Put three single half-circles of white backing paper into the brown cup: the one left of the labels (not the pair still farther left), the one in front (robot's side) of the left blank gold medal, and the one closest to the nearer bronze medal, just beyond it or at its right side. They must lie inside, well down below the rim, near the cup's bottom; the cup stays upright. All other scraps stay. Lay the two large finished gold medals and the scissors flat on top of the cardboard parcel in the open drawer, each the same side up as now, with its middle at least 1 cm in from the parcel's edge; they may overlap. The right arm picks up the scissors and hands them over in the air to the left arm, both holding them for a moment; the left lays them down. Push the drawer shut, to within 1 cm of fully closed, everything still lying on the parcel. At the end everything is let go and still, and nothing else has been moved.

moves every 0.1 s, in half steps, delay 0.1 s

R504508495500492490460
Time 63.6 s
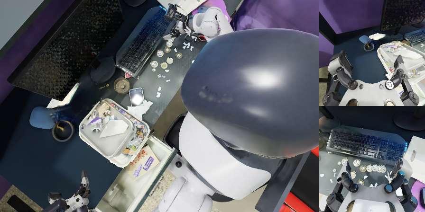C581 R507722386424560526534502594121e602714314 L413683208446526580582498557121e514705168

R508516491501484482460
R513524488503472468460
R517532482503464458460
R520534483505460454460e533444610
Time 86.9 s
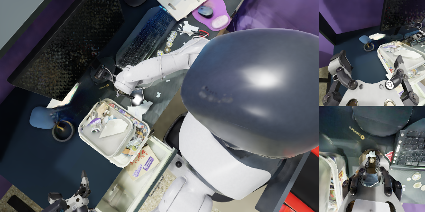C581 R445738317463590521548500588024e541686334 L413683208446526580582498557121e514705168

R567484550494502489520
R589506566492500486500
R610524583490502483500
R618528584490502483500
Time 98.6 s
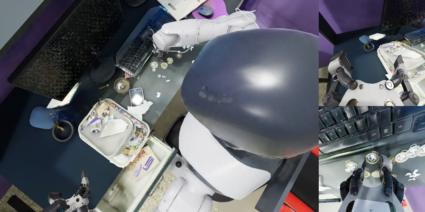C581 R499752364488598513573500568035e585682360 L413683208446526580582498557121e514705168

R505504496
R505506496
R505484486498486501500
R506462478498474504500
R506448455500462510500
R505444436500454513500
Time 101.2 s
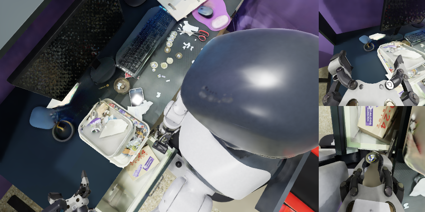C581 R500751241474586457413499550035e561701333 L413683208446526580582498557121e514705168

R451502382
R452502393
R452518413e464502412
R452534426e476500418
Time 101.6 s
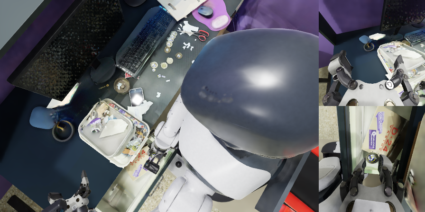C581 R490753220474586456413499549035e549703314 L413683208446526580582498557121e514705168

R461556442
R466566451
R482558469
R489540478
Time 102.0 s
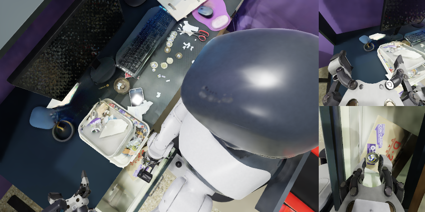C581 R483764209474586456413499550035e545703301 L413683208446526580582498557121e514705168

R493520488
R496514495
R499506498498500501514
R499502498498500501512
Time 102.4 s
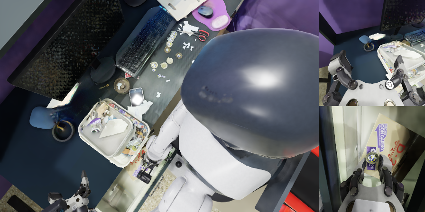C581 R482769207474586456413499550038e545703297 L413683208446526580582498557121e514705168

R497498500500500500508
hold
hold
hold
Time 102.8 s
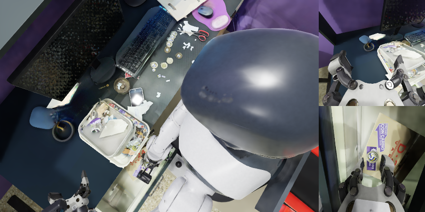C581 R482769207474586456413499550046e545703297 L413683208446526580582498557121e514705168

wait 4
R507476510
R516454521
R526428538
R533414550
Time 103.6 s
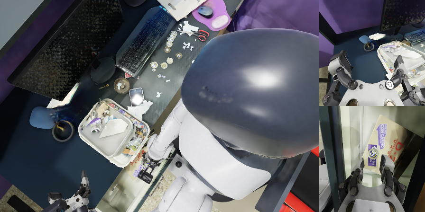C581 R484763210475586456413499549046e546703302 L413683208446526580582498557121e514705168

R536436561498500501460
R539464568498500501460
R549488598500502500472
R552490619500502500491
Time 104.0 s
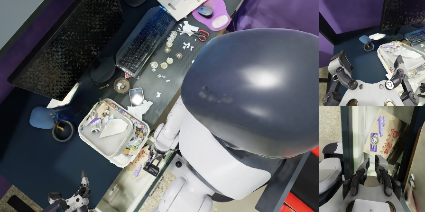C581 R493751221474586455413500549009e551704316 L413683208446526580582498557121e514705168

R553496638
R551494642e597484610
R549492646e605472604
R548488644
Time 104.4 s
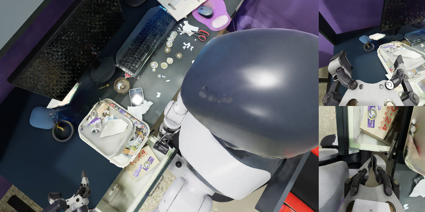C581 R503749246474585455413499548001e566701337 L413683208446526580582498557121e514705168

R535478646
R520468650
R502464653
R494464655
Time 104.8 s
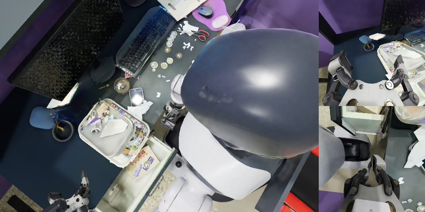C581 R510744273476585454412501548001e584691354 L413683208446526580582498557121e514705168

R476472655e556442535
R462482656504504502500e537458522
R460494633505522496500
R462500616508538491500
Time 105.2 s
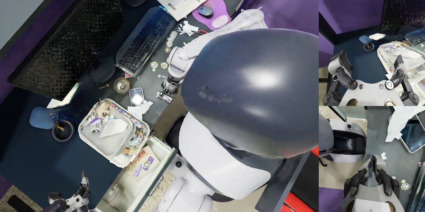C581 R506739301474586455414501550001e593680361 L413683208446526580582498557121e514705168

R472504589509552486500
R476504578511564482500
R481506564508564481500
R477504562508564481500
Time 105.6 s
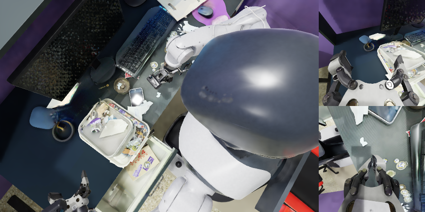C581 R500741319470591472440505580001e593678362 L413683208446526580582498557121e514705168

R478506564508564481500
R476504561510562483500
R475508564510562483500
R474510562510562483500
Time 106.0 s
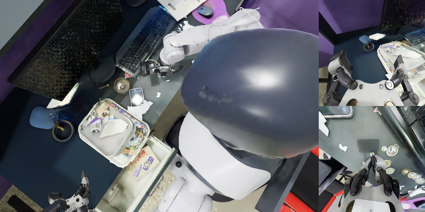C581 R497743333475597492485504599001e587680361 L413683208446526580582498557121e514705168

R477522560508546487500
R477530552504530492500e465488504
R487534542501516494500e479482508
R491526534
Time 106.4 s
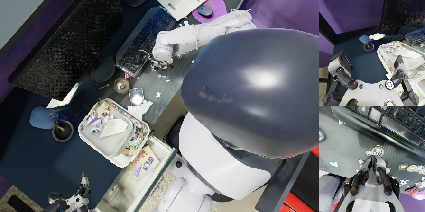C581 R492747344482598502514501599001e580681360 L413683208446526580582498557121e514705168

R496516518
R500506503
hold
hold
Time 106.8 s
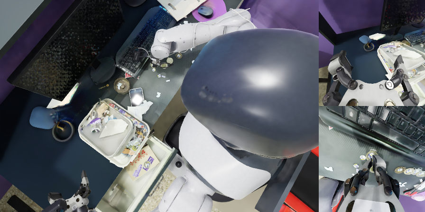C581 R491750347483598503516500599001e579680361 L413683208446526580582498557121e514705168

hold
R502510499
R502518499
R503518500
R503512500
R506506508e503482510
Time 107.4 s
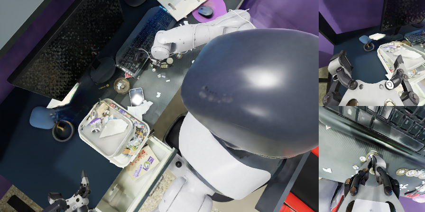C581 R491752347483599502516500599001e579680361 L413683208446526580582498557121e514705168

R511506512e508478514
R520504520
R522504519
R520504517
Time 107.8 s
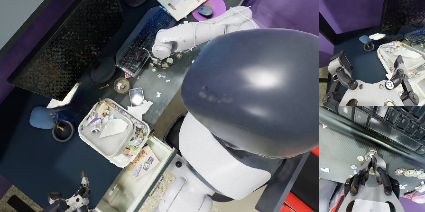C581 R493752348482598502515500599001e580678362 L413683208446526580582498557121e514705168

R519504516
R514504509
R508504504
R503492500e499482508
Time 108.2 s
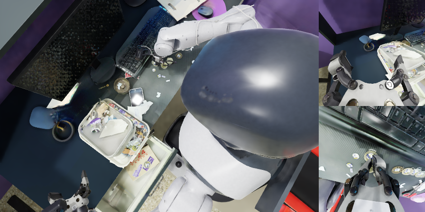C581 R495752351482598503515500599001e582676363 L413683208446526580582498557121e514705168

R502482499e496476511
R499484506503498500540
R499492506503500500540
R502500503500500500537
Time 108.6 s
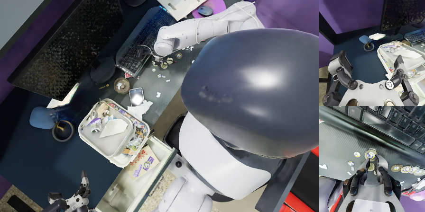C581 R495750350483598503515500599022e581674364 L413683208446526580582498557121e514705168

R501500502500500500517
R501500502500500500507
hold
hold
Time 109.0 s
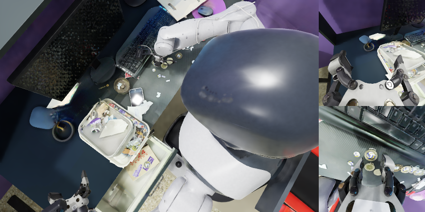C581 R495750350483599503515500599048e581674364 L413683208446526580582498557121e514705168

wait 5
R493502498500506500500
R489502496502512499500
R491508494500508500500
R495512496
R500514500
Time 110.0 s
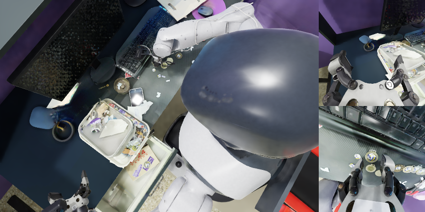C581 R494751350483599504520500598049e580675364 L413683208446526580582498557121e514705168

R500512497
R500508497500500500481e495490504
R500506497500498500481e496488505
R504506499502498499487
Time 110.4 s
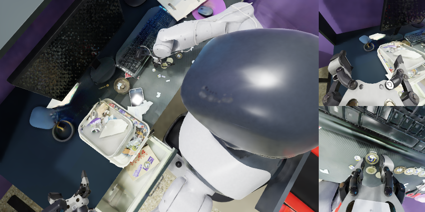C581 R493752350482598504520500598036e580674364 L413683208446526580582498557121e514705168

R506506501502500499494
R506506501500500497494
R506506501500500497494
R506506501500500497504
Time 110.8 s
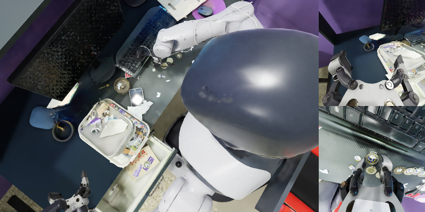C581 R493752350482598504520500598036e580673364 L413683208446526580582498557121e514705168

R506506501
R506506501
R506506501
R507484490498490501500
R512460479498480504500
R513446450497470510500
R514448429495462514500
R523466400494458515500
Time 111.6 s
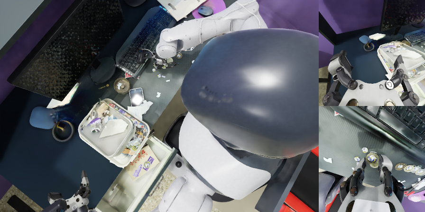C581 R496746342479598499503502600036e583671365 L413683208446526580582498557121e514705168

R529482388495458514500
R535494376494456512500
R535494374494454512500
R535494374494454512500
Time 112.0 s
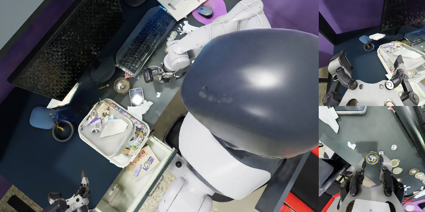C581 R502742317471595486469504595036e587672365 L413683208446526580582498557121e514705168

R535494374491454512500
R533496370491454512500
R528498371492454513500e478540481
R519510368492454513500e464552472
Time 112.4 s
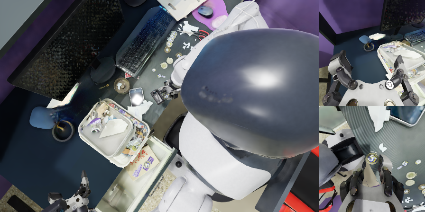C581 R508741296469592475443504582036e585675364 L413683208446526580582498557121e514705168

R510522367491454512500
R500530367491454512500
R496534371492454513500
R482528373494468509500
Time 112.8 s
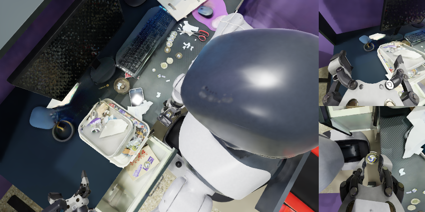C581 R509746271472587461420501560036e575685357 L413683208446526580582498557121e514705168

R472522373495482504500
R460510370497490502500e421562404
R457506372e428558394
R452502369
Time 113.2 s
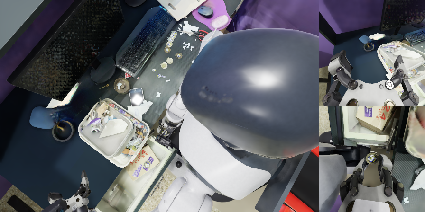C581 R503751248474586457413499550036e560694342 L413683208446526580582498557121e514705168

R450502373
R451520392500500503500
R452540409
R456562441504500505500
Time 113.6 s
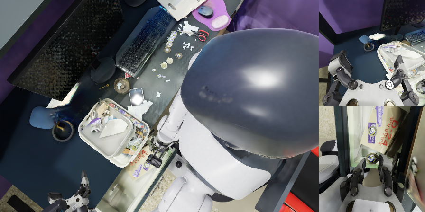C581 R493755226473586456413498550036e549700323 L413683208446526580582498557121e514705168

R458570461503498508500e493514438
R473558478e502514456
R484540485501502502500
R490520490
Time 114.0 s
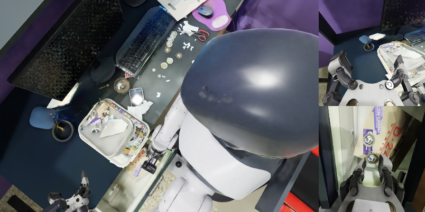C581 R486767219470586458413494549036e547702312 L413683208446526580582498557121e514705168

R496514495
R499506498500500500514
R499500498500498500512
R499496496500498500508
